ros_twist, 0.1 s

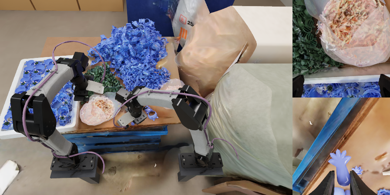R 208 14 509, 3 3 -100, 78 63 4, 17. L 314 260 612, 15 -2 -99, -99 8 -15, 88. Camera -192 -11 1335, 55 -3 -83, -2 -100 3

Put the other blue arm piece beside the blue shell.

right_twist: {linear: {x: 0.103, y: -0.018, z: 0.012}, angular: {x: -0.03, y: 0.01, z: -0.19}}
right_gripper: {position: 0.014}
left_twist: {linear: {x: 0.000, y: 0.000, z: 0.000}, angular: {x: 0.00, y: 0.00, z: 0.00}}
left_gripper: {position: 0.089}
